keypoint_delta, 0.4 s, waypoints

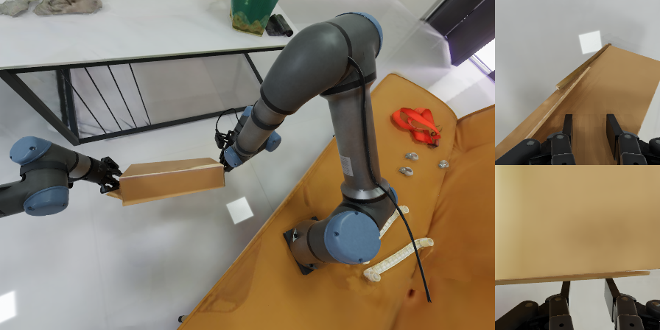R 58 838 381, -32 82 -48, -24 42 88, 33. L -322 806 288, 37 92 13, -25 -4 97, 33. Camera 1002, 19 88 44, 98 -22 0

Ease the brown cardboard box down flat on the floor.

R509502525510529532490506542 L540522455482473563497500563
